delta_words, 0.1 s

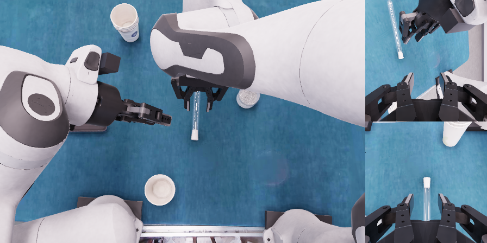R 35 739 188, -2 87 -50, -100 0 5, 40. L -57 599 122, 69 72 -6, 70 -69 -17, 43. Camera 850, 0 98 19, 100 0 0

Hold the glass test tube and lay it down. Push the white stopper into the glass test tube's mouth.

R left 1 away 1 tipaway 0 close 1 L right 0 close 1
